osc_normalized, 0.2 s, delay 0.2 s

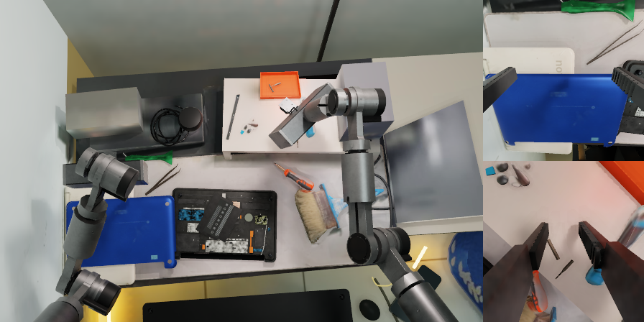R 566 -123 102, 20 23 -95, 67 -75 -4, 30. L 444 280 127, 11 5 -99, 0 -100 -5, 92. Camera 159 8 1310, 26 -1 -97, -7 -100 0

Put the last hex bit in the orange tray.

[-0.054, -0.002, -0.017, -0.029, -0.002, 0.187, 0.35, 0.000, 0.000, 0.000, 0.000, 0.000, 0.000, -1.00]
